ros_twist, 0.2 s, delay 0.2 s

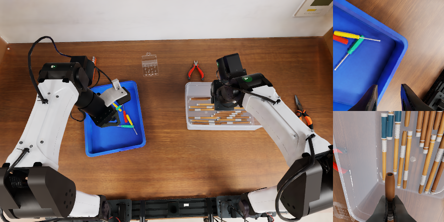R 372 -165 136, 32 6 -94, -95 0 -33, 7. L 279 188 182, -12 -35 -93, -74 -59 32, 24. Camera 67 30 794, 37 -2 -93, -3 -100 1

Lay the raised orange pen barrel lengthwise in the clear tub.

right_twist: {linear: {x: 0.013, y: -0.023, z: 0.000}, angular: {x: 0.00, y: 0.08, z: -0.07}}
right_gripper: {position: 0.000}
left_twist: {linear: {x: 0.000, y: 0.000, z: 0.000}, angular: {x: 0.00, y: 0.00, z: 0.00}}
left_gripper: {position: 0.024}
